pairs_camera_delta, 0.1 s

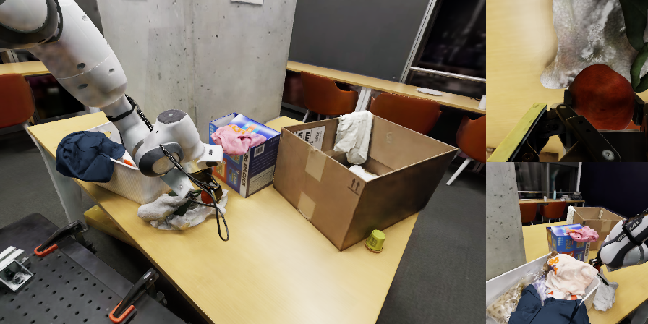R -107 113 870, 20 66 72, -69 -43 59, 60. Camera 606, 7 -86 -51

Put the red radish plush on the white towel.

position x=+5 y=-2 z=+10 rotation rx=+0.7 ry=+0.5 rz=-0.7 grip=-39
